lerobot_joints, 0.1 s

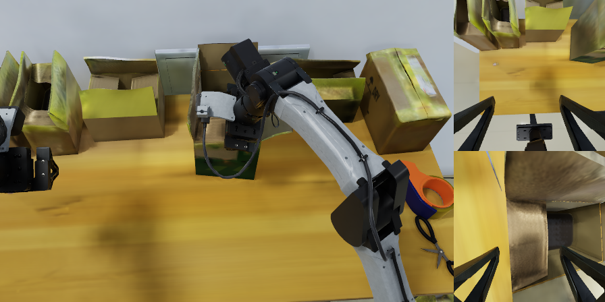R joints 32 132 138 -73 -7 -53, 439 -14 187, 27 31 -91, 96 -10 25, 97. L joints 12 78 97 -83 7 10, 279 350 308, 45 -3 -89, 0 -100 3, 98. Camera -48 22 880, 52 -3 -85, -5 -100 0
{"right_j1.pos": 32.1, "right_j2.pos": 132.3, "right_j3.pos": 138.3, "right_j4.pos": -72.8, "right_j5.pos": -6.9, "right_j6.pos": -53.1, "right_grip.pos": 99, "left_j1.pos": 12.3, "left_j2.pos": 77.7, "left_j3.pos": 97.4, "left_j4.pos": -83.5, "left_j5.pos": 6.7, "left_j6.pos": 10.3, "left_grip.pos": 100}

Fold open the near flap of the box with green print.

{"right_j1.pos": 30.8, "right_j2.pos": 139.0, "right_j3.pos": 142.8, "right_j4.pos": -74.0, "right_j5.pos": -11.5, "right_j6.pos": -53.6, "right_grip.pos": 100, "left_j1.pos": 12.3, "left_j2.pos": 77.7, "left_j3.pos": 97.4, "left_j4.pos": -83.5, "left_j5.pos": 6.7, "left_j6.pos": 10.3, "left_grip.pos": 100}
